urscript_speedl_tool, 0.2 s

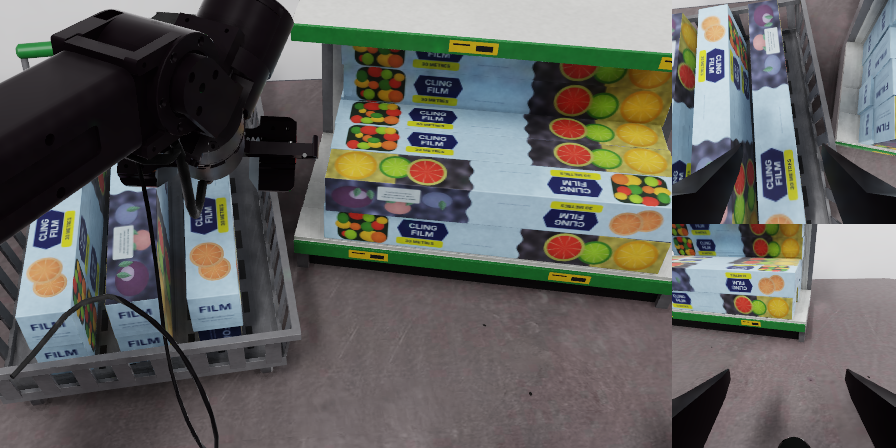R 307 506 314, -4 26 96, 100 1 4, 92. L -108 444 522, -10 77 62, 99 9 5, 63. Camera 617, 0 70 71, 100 0 0

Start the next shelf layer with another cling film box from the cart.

speedl(in_tool([0.000, 0.000, 0.000, 0.00, 0.00, 0.00]), a=5) # right
rq_move(0) # right
speedl(in_tool([0.011, -0.017, 0.005, -0.07, -0.36, -0.48]), a=5) # left
rq_move(76) # left
